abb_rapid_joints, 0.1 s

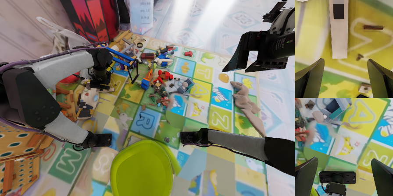R joints -11 85 111 -88 -6 -9, 271 -353 319, 48 0 -88, -2 -100 -2, 87. L joints -14 111 82 -66 -23 -107, 346 262 64, 2 39 -92, 100 3 3, 68. Camera 62 7 571, 34 -3 -94, -2 -100 2
T_ROB_R: MoveAbsJ [-11.4,84.6,110.5,-87.7,-5.9,-8.9], vmax, fine, tool0;
T_ROB_R: g_MoveTo 87.0;
T_ROB_L: MoveAbsJ [-13.6,110.7,81.9,-65.8,-22.6,-106.7], vmax, fine, tool0;
T_ROB_L: g_MoveTo 67.9;

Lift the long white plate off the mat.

T_ROB_L: MoveAbsJ [-13.9,111.3,81.4,-67.3,-23.5,-107.6], vmax, fine, tool0;
T_ROB_L: g_MoveTo 67.5;
